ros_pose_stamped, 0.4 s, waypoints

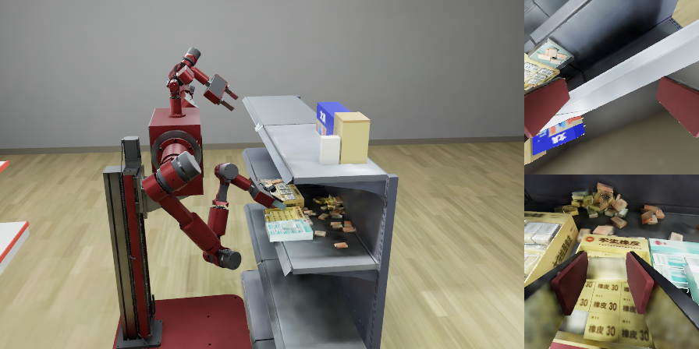R 397 -86 66, 82 10 -57, 12 -99 0, 36. L 259 497 371, 77 1 -64, 30 88 37, 92. Camera 82 -1767 818, 13 93 -34, 99 -14 0
right_pose: {position: {x: 0.3968, y: -0.0861, z: 0.0660}, orientation: {x: -0.884, y: -0.050, z: -0.463, w: 0.028}}
right_gripper: {position: 0.0363}
left_pose: {position: {x: 0.2586, y: 0.4969, z: 0.3711}, orientation: {x: 0.218, y: 0.879, z: 0.106, w: 0.411}}
left_gripper: {position: 0.0916}

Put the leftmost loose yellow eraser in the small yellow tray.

right_pose: {position: {x: 0.3893, y: -0.0894, z: 0.0635}, orientation: {x: -0.885, y: -0.052, z: -0.462, w: 0.028}}
right_gripper: {position: 0.0257}
left_pose: {position: {x: 0.2595, y: 0.4988, z: 0.3730}, orientation: {x: 0.217, y: 0.879, z: 0.106, w: 0.412}}
